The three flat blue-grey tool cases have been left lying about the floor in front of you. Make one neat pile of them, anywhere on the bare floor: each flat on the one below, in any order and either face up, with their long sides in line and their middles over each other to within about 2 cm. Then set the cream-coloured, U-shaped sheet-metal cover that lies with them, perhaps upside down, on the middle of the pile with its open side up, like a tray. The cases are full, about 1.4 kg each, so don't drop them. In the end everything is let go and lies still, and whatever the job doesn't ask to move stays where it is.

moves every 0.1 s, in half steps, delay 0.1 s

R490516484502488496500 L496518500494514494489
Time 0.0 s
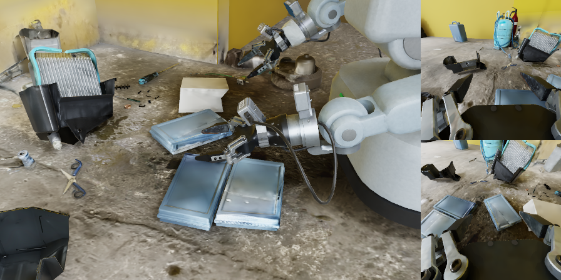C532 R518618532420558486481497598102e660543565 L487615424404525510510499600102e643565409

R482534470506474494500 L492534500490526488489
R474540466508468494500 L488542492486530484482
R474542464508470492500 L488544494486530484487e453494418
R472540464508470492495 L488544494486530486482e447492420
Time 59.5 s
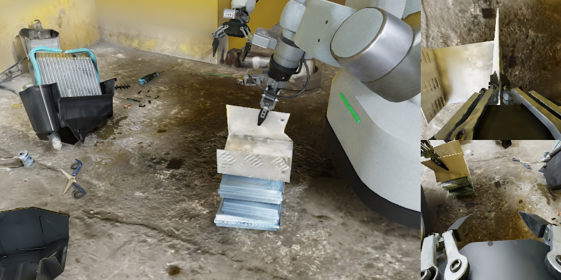C532 R509616551472579446411499546100e593499621 L527633478477596514530493595006e557551377

L504512488498498498530
L504510490498498498511
L504510490
L506510490
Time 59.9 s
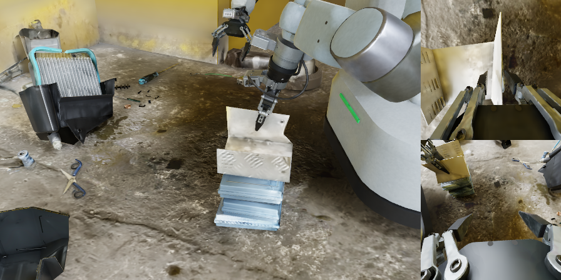C532 R508616551471579446411499546100e593499621 L527634477477596514529493595038e557551377

L504508492
L502504494
L502472494498500500508
L504446494498500500508
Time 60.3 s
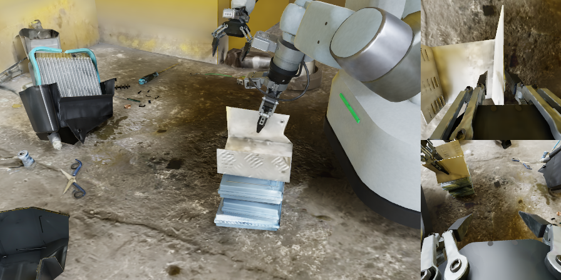C532 R508616551471579446411499546100e593499621 L528635476478597512529494596039e557551377

L504432504502502502506
L504456506
L504464504502502502508e482478494
L506466502502500500508e476476494
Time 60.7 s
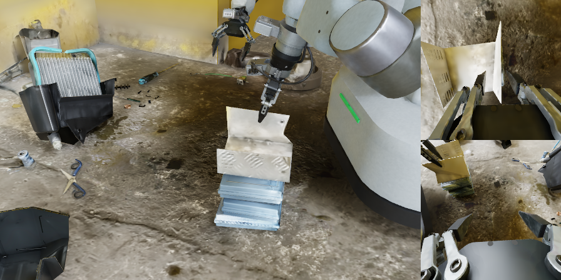C532 R508616551471579446411499546100e593499621 L528626475477597512529495596046e556549376

L504464502502502500506
L504472502
L504476502
L504478502e478478498
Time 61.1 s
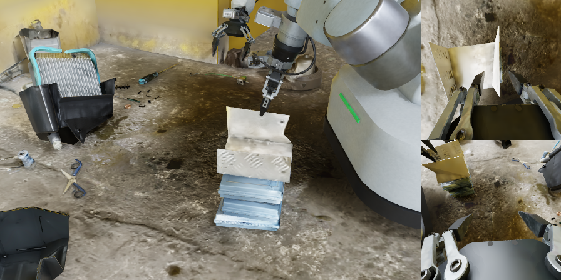C532 R508616551471579446411499546100e593499621 L529620475478597512529495596053e552545374

L504480504e474474498
L502480504
L504480504
L504484502
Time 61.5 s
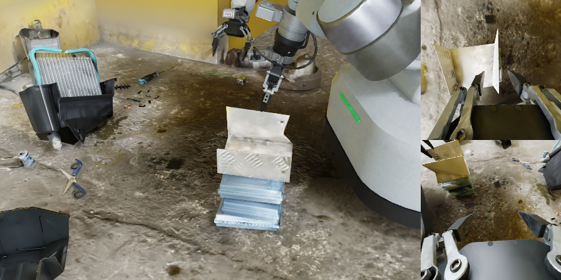C532 R508616551471579446411499546100e593499621 L529617475478597512529495596053e549541374

L502490502e482482500
L502496502e482482500
L502496504
L506496504
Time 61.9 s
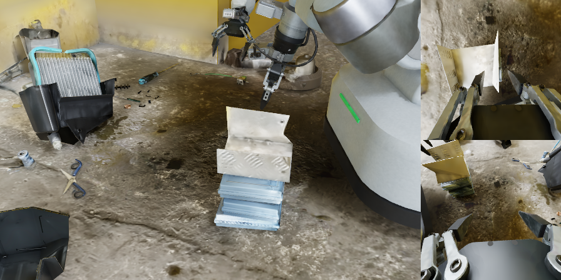C532 R508616551471579446411499546100e593499621 L529616474477597512529495596053e547539374

L506498504
L504498504
hold
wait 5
L504472464500500500516
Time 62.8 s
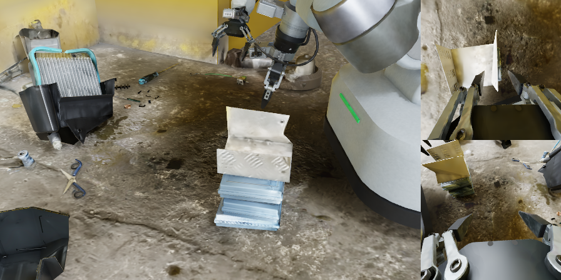C532 R508616551471579446411499546100e593499621 L530616475478597513529494595053e547539374

L509444426500500500516
L505426408500500502527
L507424414500500502519
L505424414500500504528e571402417
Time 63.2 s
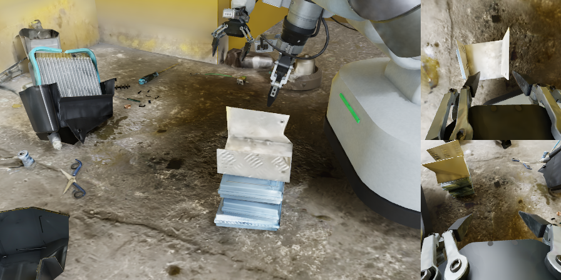C532 R508616551471579446411499546100e593499621 L532606461479597512529494595076e555527361

L505424412502500504520e589394421
L504454446500500502513
L498482482
hold
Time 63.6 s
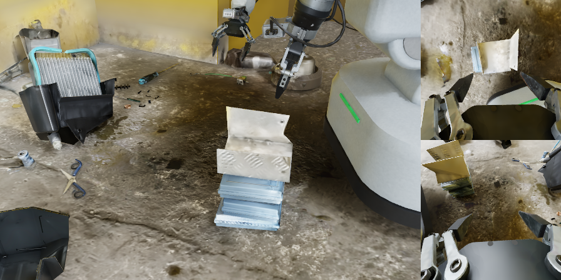C532 R508616551471579446411499546100e593499621 L533595448478597513529494595100e568512349

hold
hold
hold
hold
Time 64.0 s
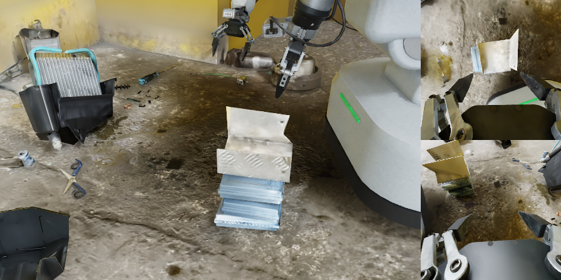C532 R508616551471579446411499546100e593499621 L533595448477597513529494595100e567512349

hold
hold
hold
hold
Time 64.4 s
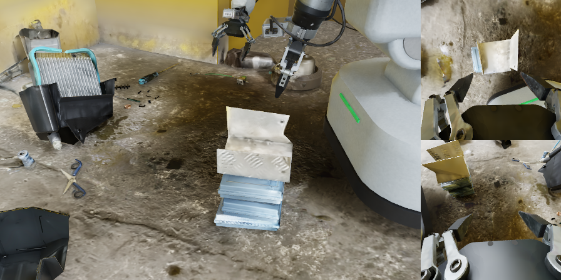C532 R508616551471579446411499546100e593499621 L533594447477597513529494595100e567512349

hold
hold
hold
hold
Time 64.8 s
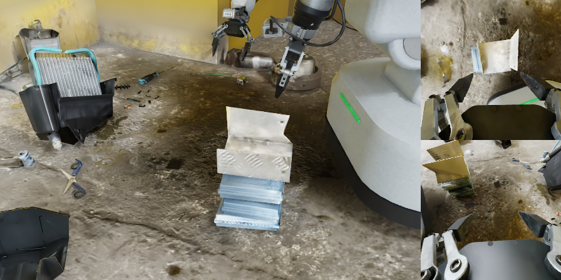C532 R508616551471579446411499546100e593499621 L533594447477597513529494595100e567512349

done
